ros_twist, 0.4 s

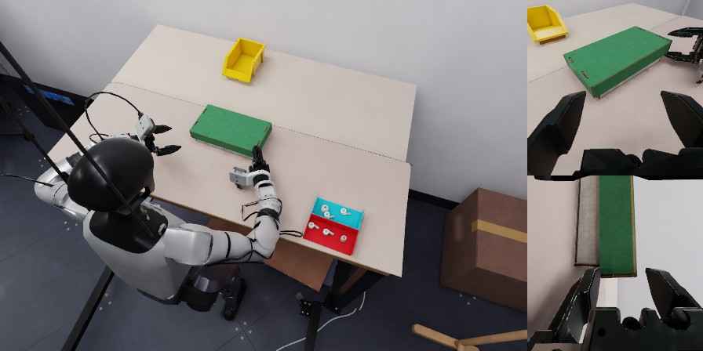R 395 -108 55, 85 51 -12, 13 2 99, 47. L 316 134 113, 73 -59 -35, -62 -78 2, 77. Camera -145 -360 937, 46 19 -86, 38 -92 0

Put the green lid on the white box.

right_twist: {linear: {x: -0.003, y: 0.000, z: -0.001}, angular: {x: -0.01, y: 0.00, z: 0.00}}
right_gripper: {position: 0.079}
left_twist: {linear: {x: 0.001, y: 0.001, z: 0.000}, angular: {x: 0.00, y: 0.00, z: 0.00}}
left_gripper: {position: 0.078}
